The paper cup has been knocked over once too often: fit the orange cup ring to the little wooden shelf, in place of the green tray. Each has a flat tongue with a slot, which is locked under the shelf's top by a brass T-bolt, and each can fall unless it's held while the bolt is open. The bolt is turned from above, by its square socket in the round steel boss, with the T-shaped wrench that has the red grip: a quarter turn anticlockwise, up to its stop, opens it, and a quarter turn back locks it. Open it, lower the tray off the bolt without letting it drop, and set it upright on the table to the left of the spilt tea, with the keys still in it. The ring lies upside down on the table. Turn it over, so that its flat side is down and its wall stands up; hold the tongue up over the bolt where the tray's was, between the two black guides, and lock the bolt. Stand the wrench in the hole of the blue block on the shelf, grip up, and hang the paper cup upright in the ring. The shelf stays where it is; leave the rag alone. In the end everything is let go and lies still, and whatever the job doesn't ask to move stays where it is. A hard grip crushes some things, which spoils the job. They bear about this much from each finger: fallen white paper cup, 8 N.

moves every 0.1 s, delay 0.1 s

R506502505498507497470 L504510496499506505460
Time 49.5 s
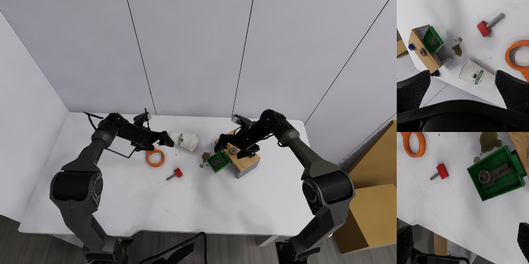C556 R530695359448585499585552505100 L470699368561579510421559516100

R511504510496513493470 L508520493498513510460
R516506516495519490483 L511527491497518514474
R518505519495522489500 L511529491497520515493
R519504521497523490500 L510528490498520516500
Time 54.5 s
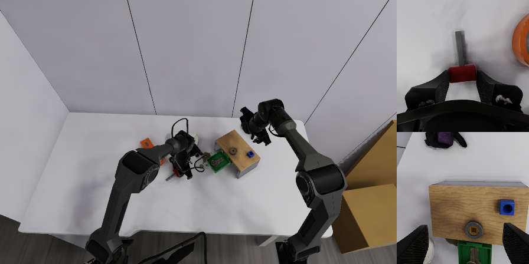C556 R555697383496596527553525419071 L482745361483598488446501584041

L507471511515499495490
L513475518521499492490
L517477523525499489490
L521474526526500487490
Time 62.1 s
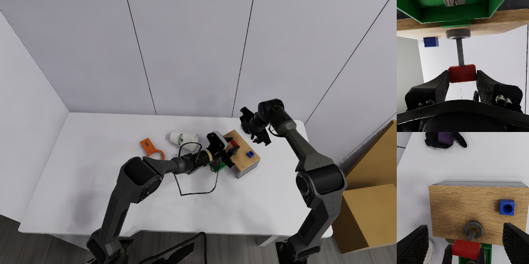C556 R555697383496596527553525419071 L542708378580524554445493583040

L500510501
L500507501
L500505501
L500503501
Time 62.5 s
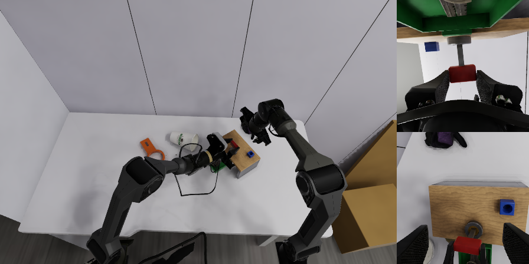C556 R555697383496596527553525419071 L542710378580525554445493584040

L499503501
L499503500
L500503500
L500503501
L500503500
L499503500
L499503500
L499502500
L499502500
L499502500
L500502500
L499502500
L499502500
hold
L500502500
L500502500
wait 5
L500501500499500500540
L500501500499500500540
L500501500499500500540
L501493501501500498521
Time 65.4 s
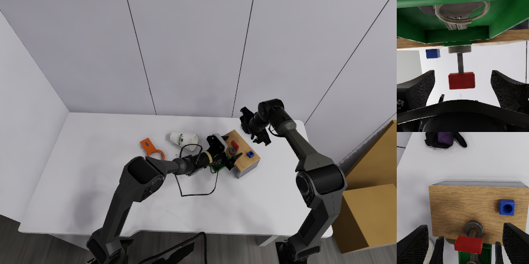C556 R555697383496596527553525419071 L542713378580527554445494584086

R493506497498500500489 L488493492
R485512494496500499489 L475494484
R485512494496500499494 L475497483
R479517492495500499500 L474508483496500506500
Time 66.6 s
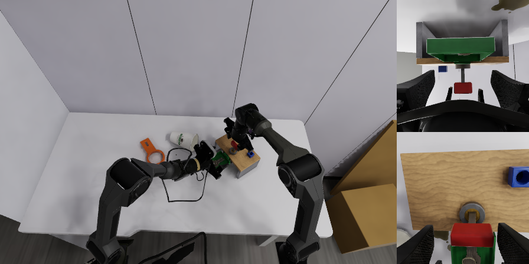C556 R543712379501600510553508416060 L528719368574547549445499584086

R499506497496500499500 L497515498498500503500
R499506497497500499500 L497517498498499503500
R499506497497500499500 L497519498498499503500
R500506497497500499500 L497518499498499502500
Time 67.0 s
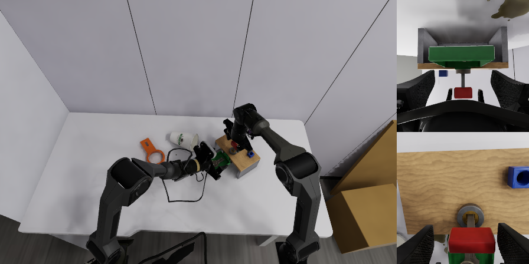C556 R543714379502600507553504416060 L527722368573549548445499584086

R500505497 L498516498
R500503497 L499513498
R500501497 L498511498
R500500497 L498509498
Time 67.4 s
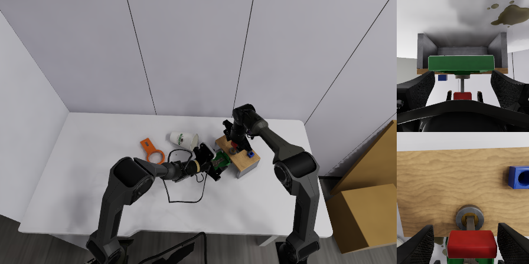C556 R543715379503600505554503416060 L527724368572549548445500583086

R500500497 L498509498
R500500497 L498509498
L498509498
L498507498
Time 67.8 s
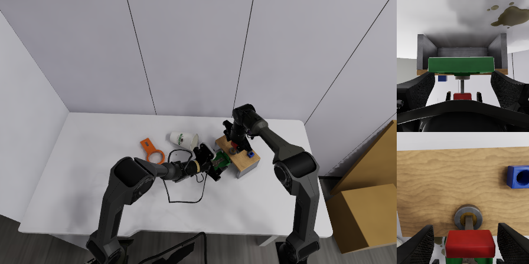C556 R543715378503600505554502416060 L527725368572549548445500583086

L499505498
L499503498
L500502499
L500501499
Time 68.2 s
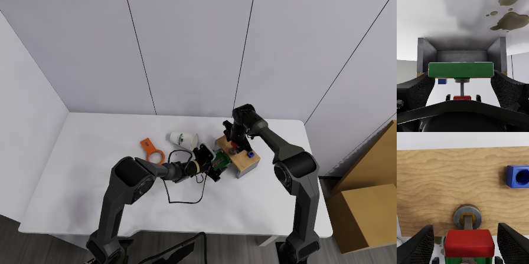C556 R543715378503600504554502416060 L527726368572550548444500583086

hold
hold
R500500500500500500460 L500500499500501500460
R500500500500500500460 L500500499500501500460
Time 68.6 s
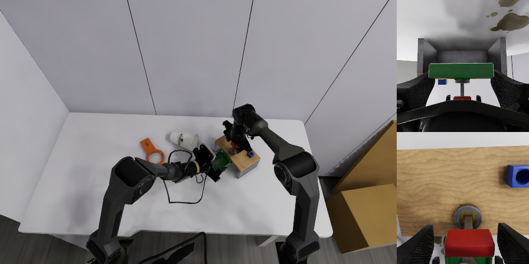C556 R543715378503600504554502416054 L527726368572550548444500583079

R500500500500500500460 L500500499500500500460
R500500500500500500461 L500500500500500500460
R500500500500500500461 L500500500500500500460
R500500500500500500461 L500500500500500500460
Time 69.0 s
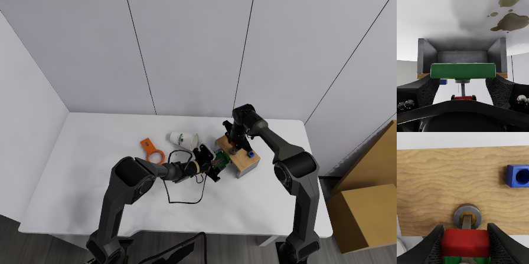C556 R543715378503600504554502416040 L527726367572550548445500583070

R500500500500491500490
R500500500500483499490
R500500500500468499490
R500500500500458498490
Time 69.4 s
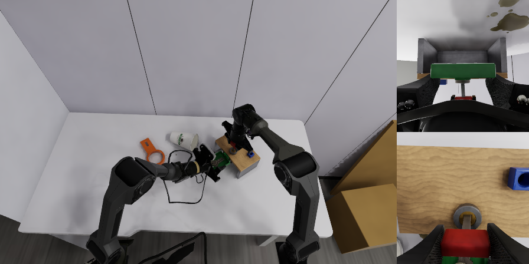C556 R542715378503600505562502421040 L527726367572550548445500583070

R501500500500449497490
R501500501500445497490
R501500501500443497490
R502500501500442497490
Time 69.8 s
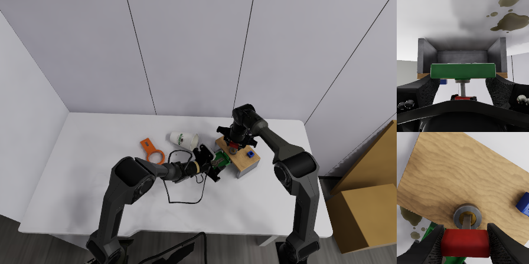C556 R541715378502600506592501462040 L527726367572550548445500583070

R503500501500443497490
R503500501500443496490
R503500501500448496490
R503500502500453497490
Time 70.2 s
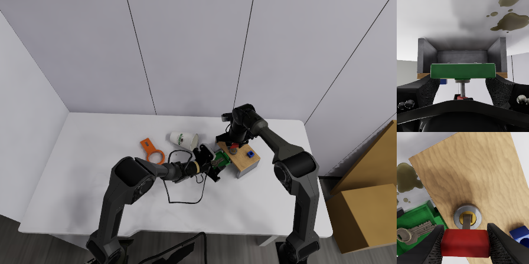C556 R540715378500600506598499522040 L527726367572550548445500583070

R504500503500460497490
R504500503501465497490
R504500503501478498490
R504500504501487498490
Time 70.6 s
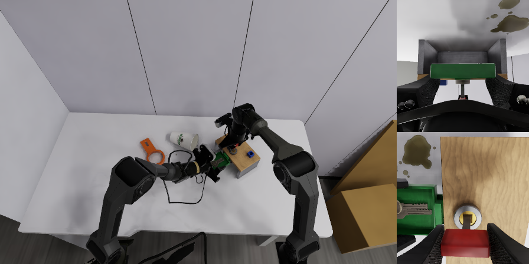C556 R540715377498600505582499558040 L527726367572551548445500583070

R504500504501490498490
R504500504502491498490
R504500504502492498490 L500500500
R504500504502492498490 L500502500
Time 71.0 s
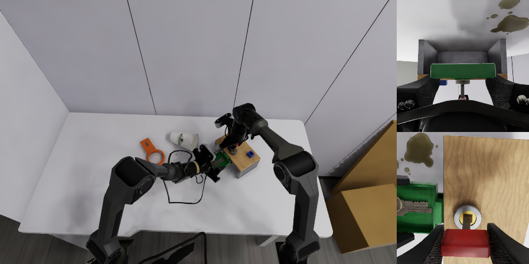C556 R540715377498600504580499560040 L527726367572551548445500583070

R504500503501493498490 L500504500
R503500503501494498490 L499507500
R503500503501496498490 L499509499
R503500503501498498490 L498510499
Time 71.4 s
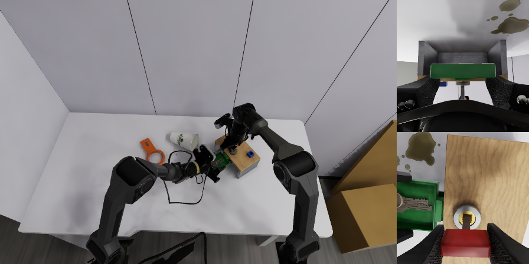C556 R540715377498600504576499564040 L527727367572551548445500583070

R502500503 L497510498
R502500502 L497510498
R502500502 L498506498
R502500501 L498506498
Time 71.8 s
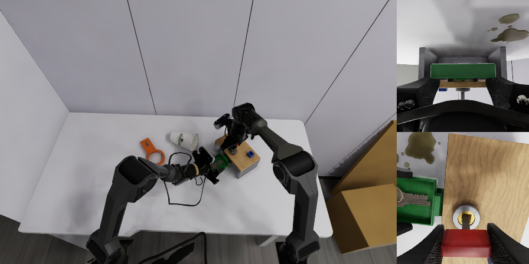C556 R540715377499600504575498566040 L526731367572551548445500583070

L497505499
L498504500
L498502501
L498500502
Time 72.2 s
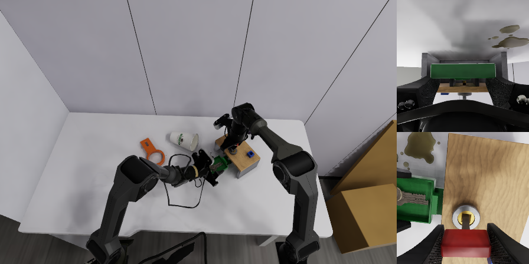C556 R540715377499600504575498566040 L525733365572551547445500584070

L499498502
L499498503
L498498503
L499499502
hold
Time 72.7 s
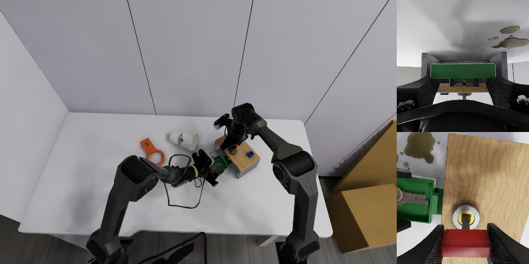C556 R540715377499600504575498566040 L525733366572551547445500584070

hold
hold
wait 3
R500499501501500501529 L488500492
R500499500501500501529 L475501483
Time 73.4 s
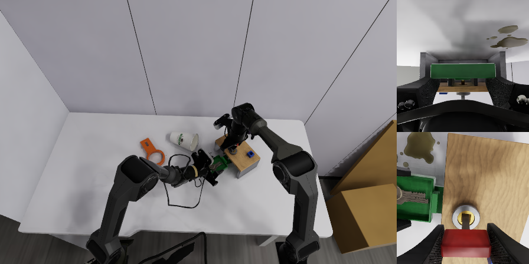C556 R540715377500600504575497566041 L525733366572551548445500583070

R499494501502501501525 L466499477
R495489497502503505506 L464494477
R493487496502504506500 L474491483
R491477499506505508500 L473486493502497499490
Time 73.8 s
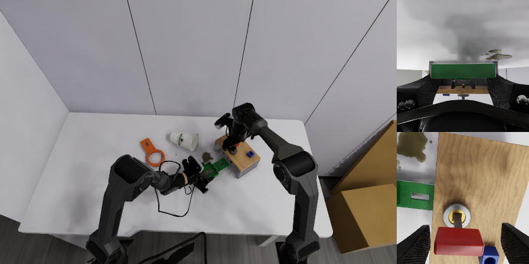C556 R542714378502600507574494567067 L514735358571553547444501583070

R489469501510506509500 L469482502502493499490
R487464502512507510500 L466480506502491499490
R475473507513507509500 L463479511502489499490
R464485511514506506500 L462478515502487499490
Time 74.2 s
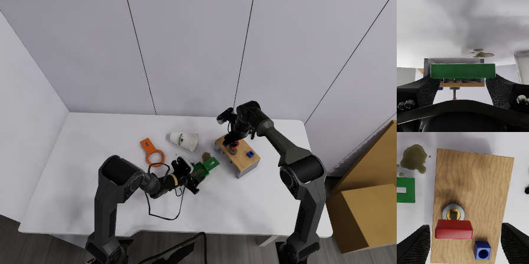C556 R542706380497598519576490564067 L503731358567552553438501578070

R454494514514506505500 L462477516501486499490
R461496511511505505500 L471483512501489500490
R460499510509504506500 L470486511500489500490
R456501510509504506500 L466486511499488500490
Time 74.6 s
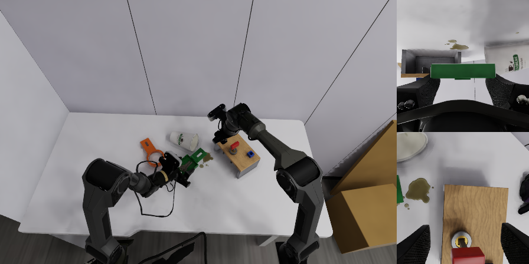C556 R532703385497594534578482559067 L492725363559550563428500569070

R450501511511503507500 L461484513499486500490
R457501507508503507500 L469487511499488500490
R457502505507503507500 L468488509499488500490
R455503505507503508500 L464489509499487500490
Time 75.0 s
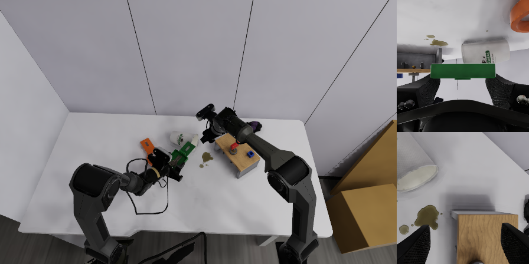C556 R520704389495589545579477556067 L481721367550551570419499559070

R449504506509502509500 L459488510499486500490
R458504503507501508500 L467490508499489499490
R458505503506501509500 L467492507499489499490
R456506503506502510500 L464493507500488499490
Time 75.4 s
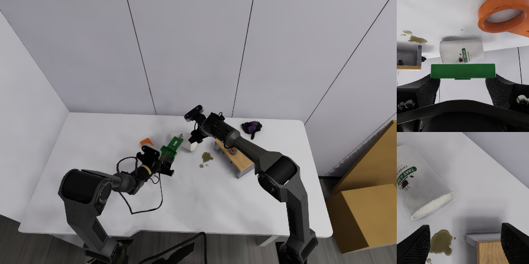C556 R508706391491584553580474554067 L469718370540551576412499547070

R450507503506502511500 L459492507500487500490
R458506501504501510500 L467493506500490499490
R458507500504501510500 L466494505499490499490
R456508501504501511500 L463495505499489499490
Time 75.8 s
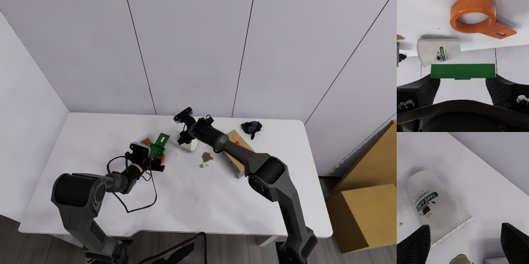C556 R496709394486579559581475552067 L457717372530550581406499535070

R451510501505501512500 L459496504499488500490
R459508498504500510500 L468497503500491500490
R459509498503500511500 L468497503500491500490
R456509499503500512500 L465496504500490500490
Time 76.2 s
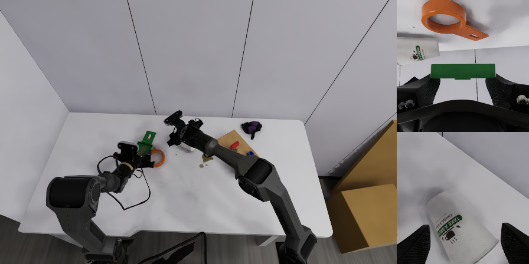C556 R485712395480574565582477552067 L445716374519551584403499523070

R451511499504500514500 L459495505500489500490
R460509497503500512500 L468495504500492500490
R459509496503499512500 L468494506500491499490
R457509496503499513500 L465493508501490500490
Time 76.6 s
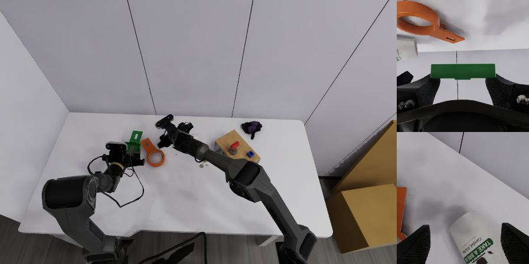C556 R473716396473568569583480552067 L432717375509552585401499511070

R451510497503499515500 L459492509501489500490
R460509495501499513500 L467494508501491500490
R459508493502499514500 L471496507500492500490
R460506493502499515500 L474498506500493500490
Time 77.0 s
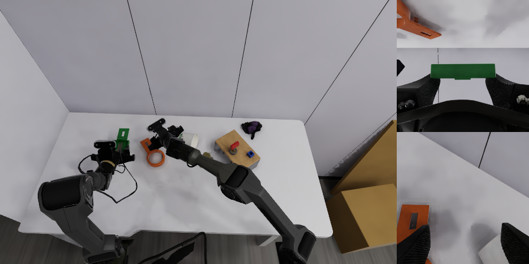C556 R461721397465561572584485553067 L420715376499551586400499499070

R459505493502498516500 L476499506500494500490
R462504492502498515500 L478499505500494499490
R473501493500499511500 L486499504499496499490
R481504493499500509500 L493499504
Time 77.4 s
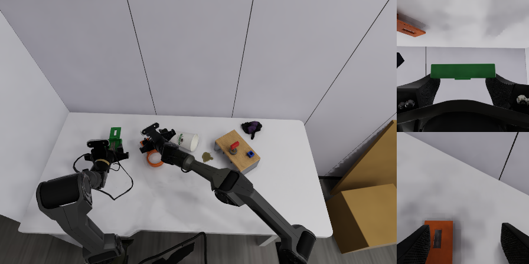C556 R451723397457552574583492555067 L413714377493550586400499492070

R486507494498500507500 L497500503
R487509494498500507500 L499499503
R488509493498500507500 L499499503
R488507493497500507500 L500499503
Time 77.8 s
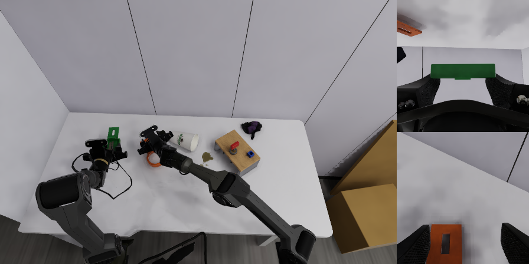C556 R449726397455550574583494555067 L412715377492551586400499491070

R488506493497500506500 L500499503
R489506493497500506500 L500499502
R489507492497500506500
R490504492497500506500
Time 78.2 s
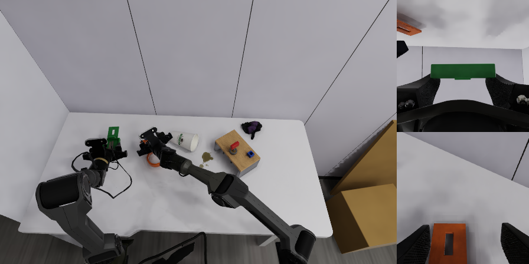C556 R447729397453548574583495555067 L412714378492551586400500491070

R491501493497500505500
R492498493497501505500
R493497493497501504500
R494498493497501504500
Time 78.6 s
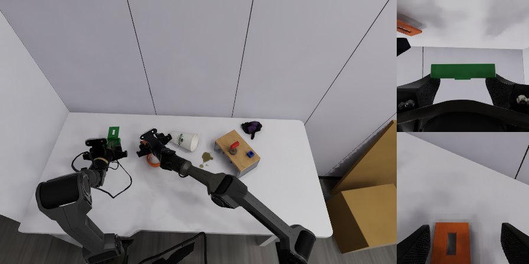C556 R446730397453547574583496556067 L412714378492551585400500491070

R494499493497501504500
R496500494497501504500
R497500496497501503500
hold
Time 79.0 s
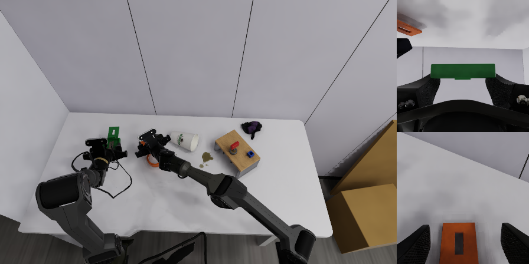C556 R445730395452547574583499555067 L412714378492551585400500491070

hold
hold
R500498501
R501498501
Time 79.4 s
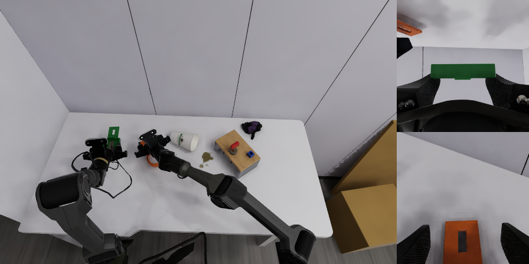C556 R445730395451548573584501555067 L412714378492551585400500491070

hold
hold
hold
R500509498
R500519496
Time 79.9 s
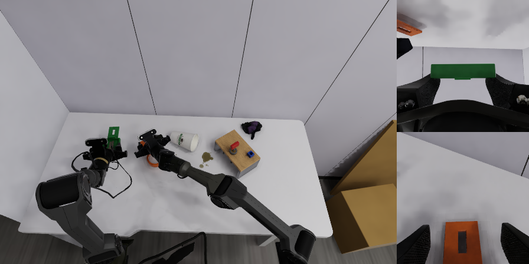C556 R445730395451548573584501555067 L412714378492551585400500491070

R499523495500499500500
R497525494
R497523495
R498521496
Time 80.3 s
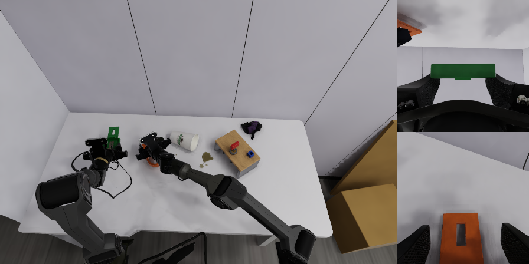C556 R445735394452547574584500555067 L412714378492551585400500491070

R498515497
R498510498
R499507498499499500492
R498504498499499500492
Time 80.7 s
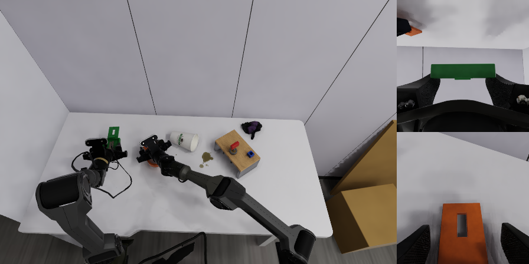C556 R445739394452548573583500555066 L412714378492551585400500491070

R498503499499499501485
R498502499499500501485
R499502499500500500485
R499502499500500500485
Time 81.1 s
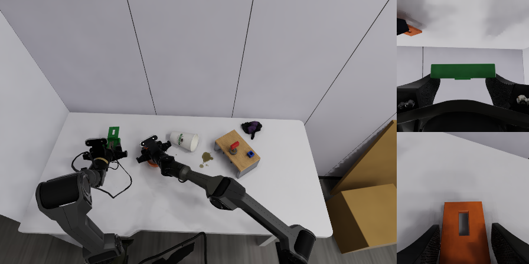C556 R445739393451548573583501556046 L412714378492551585400500491070

R500501499500500500485
R500501500500500500485
R500501500500500500492
R500501500500500500492
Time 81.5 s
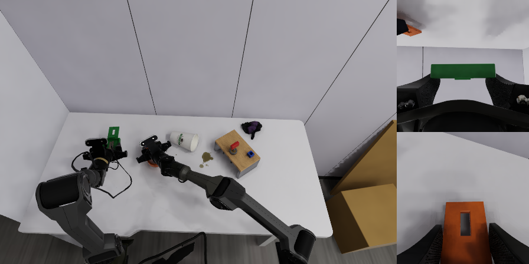C556 R445739393451548573583501555044 L412714378492551585400500491070

R500486499500500500492
R500472499
R504469500496500504490
R507467503492501508490
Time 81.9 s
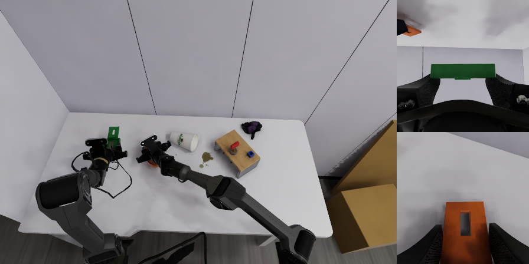C556 R445738393451549572583501556044 L412714378492551585400500491070

R511471507488502514490
R514476509486503517490
R519477512485504519490 L513505499500501500490
R521476512485506520490 L525509498500502500490
